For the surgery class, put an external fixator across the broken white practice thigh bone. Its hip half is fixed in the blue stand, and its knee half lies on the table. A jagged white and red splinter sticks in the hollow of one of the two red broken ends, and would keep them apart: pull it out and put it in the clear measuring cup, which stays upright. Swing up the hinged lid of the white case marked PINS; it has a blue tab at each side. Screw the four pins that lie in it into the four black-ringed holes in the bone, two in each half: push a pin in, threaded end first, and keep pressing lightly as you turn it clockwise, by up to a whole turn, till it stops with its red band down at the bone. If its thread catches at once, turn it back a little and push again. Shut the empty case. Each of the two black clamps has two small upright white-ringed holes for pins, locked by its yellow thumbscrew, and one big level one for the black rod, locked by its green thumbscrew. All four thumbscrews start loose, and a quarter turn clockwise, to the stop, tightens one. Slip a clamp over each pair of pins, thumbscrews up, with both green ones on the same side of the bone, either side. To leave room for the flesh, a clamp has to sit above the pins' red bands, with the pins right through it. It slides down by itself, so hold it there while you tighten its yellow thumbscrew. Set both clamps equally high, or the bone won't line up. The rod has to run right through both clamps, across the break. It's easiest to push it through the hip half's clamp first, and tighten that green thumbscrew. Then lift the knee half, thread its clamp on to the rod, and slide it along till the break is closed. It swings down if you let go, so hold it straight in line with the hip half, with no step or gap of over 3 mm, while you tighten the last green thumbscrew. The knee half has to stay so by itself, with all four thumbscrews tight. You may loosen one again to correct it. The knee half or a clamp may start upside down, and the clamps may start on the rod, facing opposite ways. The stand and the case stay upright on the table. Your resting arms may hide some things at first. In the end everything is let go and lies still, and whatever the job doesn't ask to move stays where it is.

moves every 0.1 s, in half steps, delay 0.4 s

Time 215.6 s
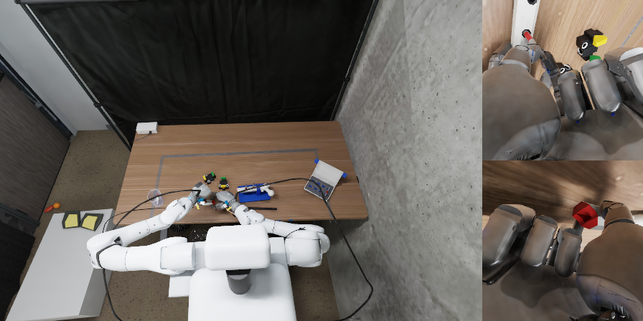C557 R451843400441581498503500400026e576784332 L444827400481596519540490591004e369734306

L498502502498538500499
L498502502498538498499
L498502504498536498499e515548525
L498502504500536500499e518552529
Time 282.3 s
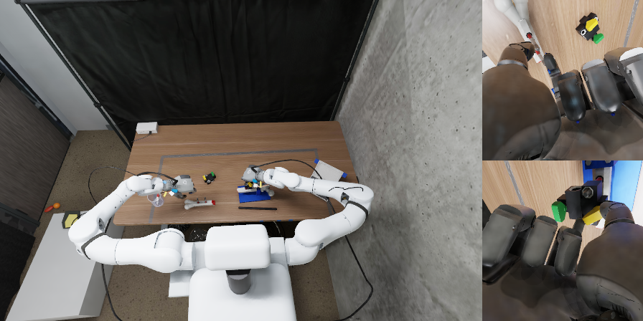C557 R508807412519597516559502419027e610727350 L424805396482596520580502560016e369707310

R496500498500540502490
R496502496500540502490
R496502498500540500490
R496502498500528500490
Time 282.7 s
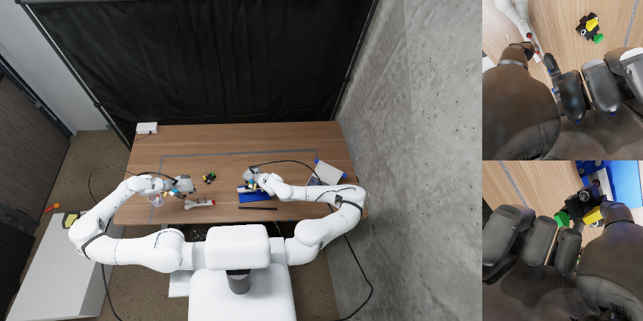C557 R509807412523597511534502406027e604733355 L424805396482596520580502560016e369707310

R494502498500516500490e469516520
R498502500500506500490e486512505
hold
hold
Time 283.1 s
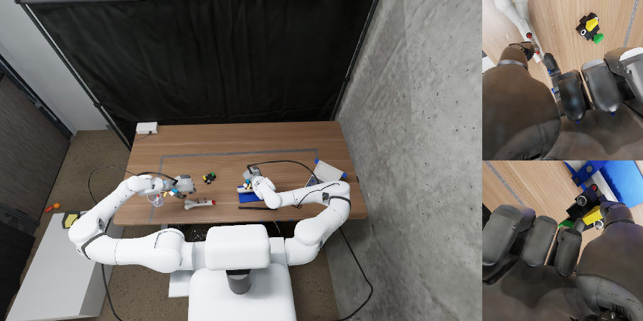C557 R509807412525597504508502400027e596738362 L424805396482596520580502560016e369707310

hold
hold
R500500498502500500514
R500500496502500500511
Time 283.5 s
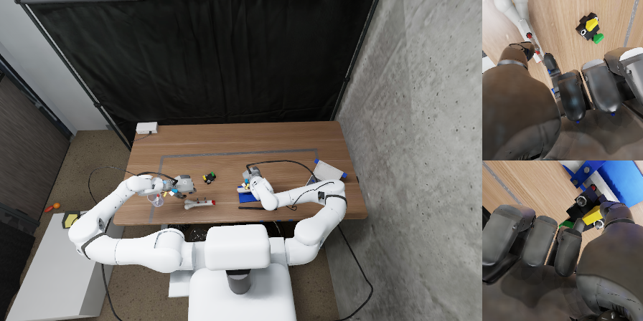C557 R508807412525597503506502400027e593739364 L424805396482596520580502560016e369707310

R500500496500500500510
hold
R504472502
R510446507
R521442517502500506500 L530496496
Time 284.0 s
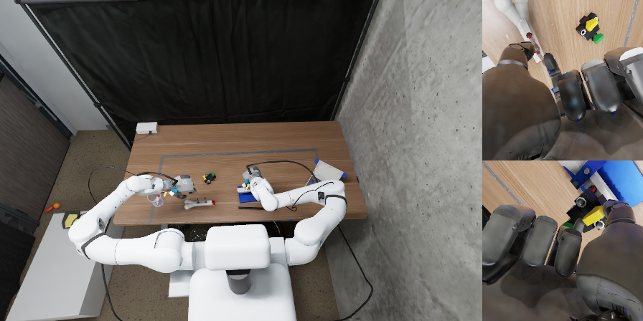C557 R509808411525597503505502400033e593739364 L424805396482596520580502560016e369707310

R529452524503498510500 L559492491
R539462524503498510500 L577488486
R525474515504500508500 L551492489
R537482522501500512500 L551494489500502500507
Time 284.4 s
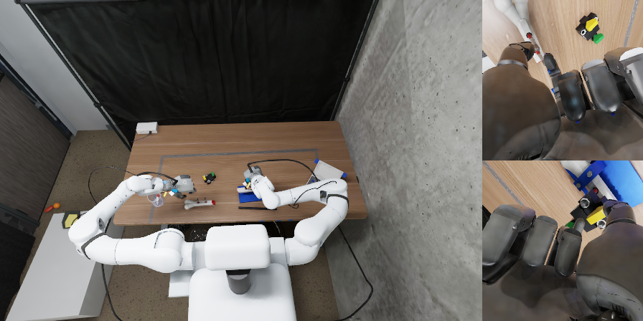C557 R511802411525597502506500400033e597736362 L425805396482596519579503561016e369707311

R553488525499496518500 L561492491500500500507e501500514
R576482540501498520500 L575490486e501494522
R552482531503500512500 L551494489
R556484533503502512500 L551496487
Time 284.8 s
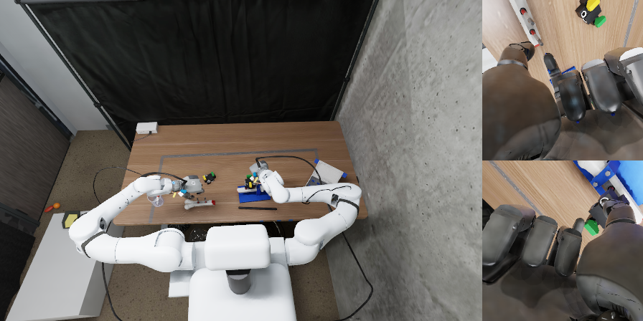C557 R517798414518598501507500400033e607732352 L436803395482596520579502561019e369707312

R557488527501496518500 L563496489498498498500
R584488541501500518500 L577494484498498498500
R560490531501502510500 L549500487
R558490529501500510500 L549504487496496496500
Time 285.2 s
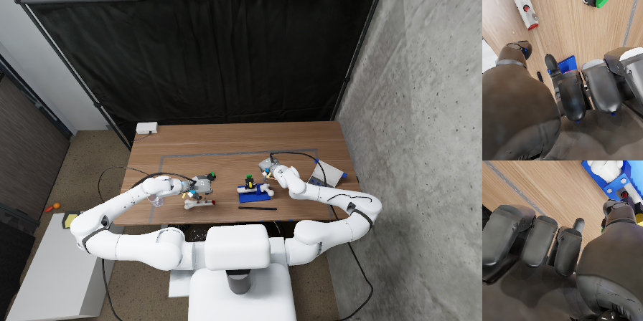C557 R526796418505600500510499401033e616726338 L447802393482596520579502562022e369705316

R559492523501496518500 L557506491496490492500
R585494529499498522500e506542436 L567506488494490492500
R581494525499498520500e503538444 L545506486496494494500
R597490525499502520500e505524446 L545510490496492492500
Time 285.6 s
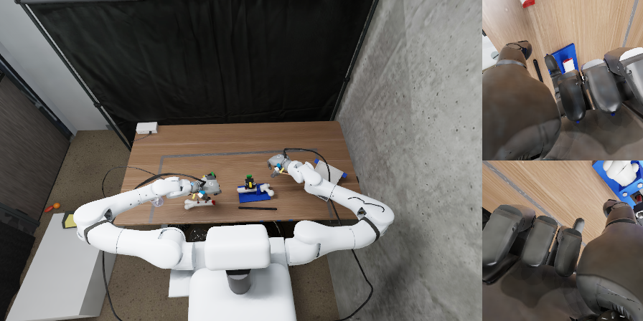C557 R537794424497600499510500401033e620723328 L459801392484597518577501564022e371702323

R611490526497504520500e505516450 L557514491493484488500
R621494527497506518500e504514460 L569514488493482488500
R587498519499506510500 L545510486494490492500
R568506510500510502500 L545512484494492492500
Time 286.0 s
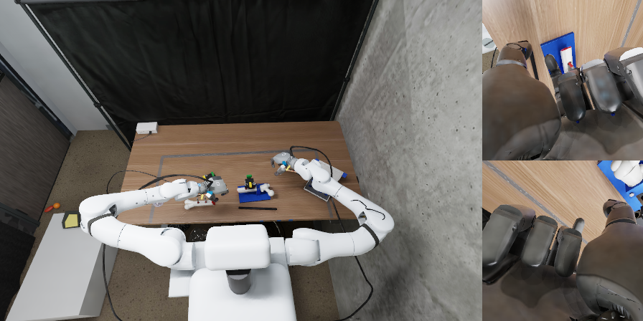C557 R546794428488599498513499401033e621728323 L470802391489598514570498571022e373702330

R562504503498508500500e501520480 L554512493493484488500
R580506506498510500500e499536480 L569514488493482486500
R550502507500508502500 L547510487495490490500
R550502505500508498500 L547514487495490490500
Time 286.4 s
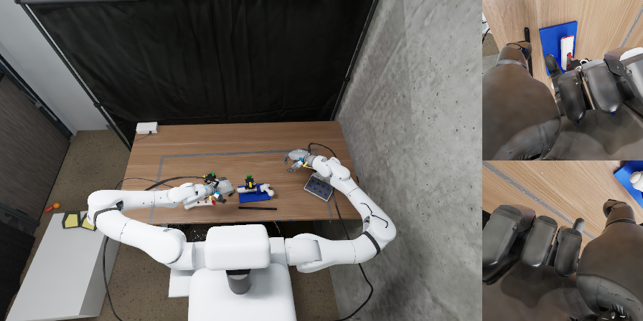C557 R560793430481598497509499400033e621730318 L478804390494599510563496577022e375705337

R562504501498510496500e497540484 L552518495493484488500
R578506502498512496500e495552482 L563524489491482485500
R546500505500508502500 L545516488495490490500
R548494507502508500500 L539520490495490490500
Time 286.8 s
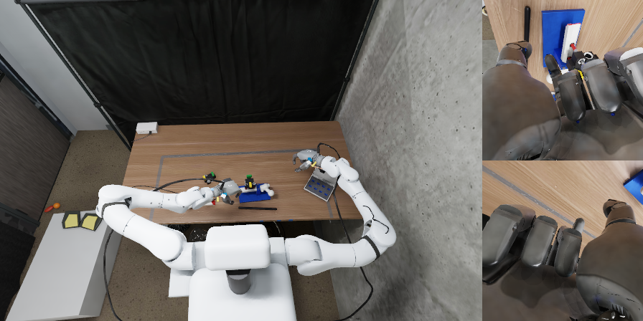C557 R572794431482598497504498400033e621734315 L488806390501600506554494584022e380710345

R562500503500510496500e494532492 L538528498495484488500
R578506502498514496500e492538492 L542538498493482486500
R546498507500510500500 L530528494494490492500
R550494509502508498500 L528530498494488492500
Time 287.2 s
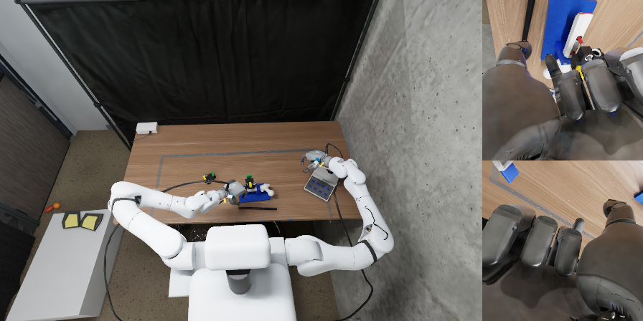C557 R583795431484599496498496400033e620740312 L497809389509600502545494589022e384718351

R564500506500510496500 L532536504495484488500
R580504502498514496500e496516500 L536546502491480485500
R552502501498508496500e494522502 L524534499492488492500
R548498507502508498500 L526532501495488490500
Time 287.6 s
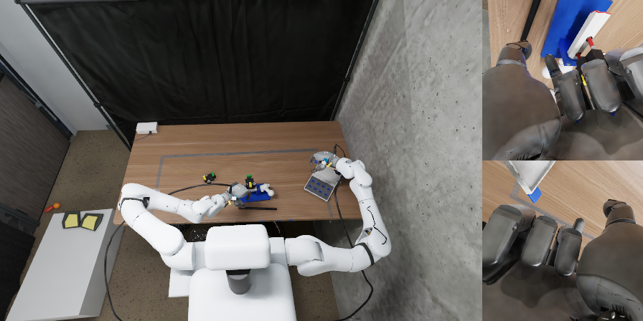C557 R595796431486599496492495400033e619744311 L503814390516599501535494594022e389729354

R562496507502510496500 L532536506495484488500
R578502504500514496500 L534548502493480486500
R552500503500508498500 L524532499495486490500
R552500505500508498500 L524534499494486492500
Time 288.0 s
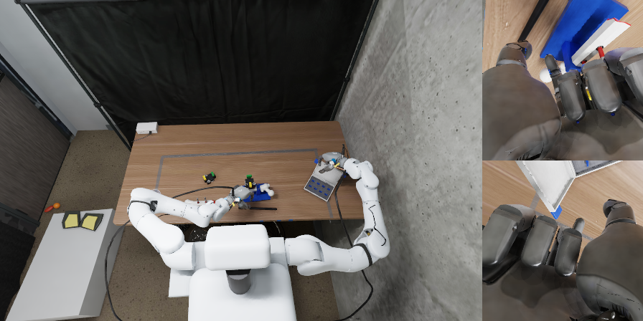C557 R606797431488599495485494401033e619746311 L508821391524597499524495597022e393740354

R564500506498510496500e497506514 L532536506495484488500
R578504502498512494500e495506518 L536546502491482485500
R546500507500508498500 L522534499492486492500
R546506509500508498500 L510514499498494496500e511528485
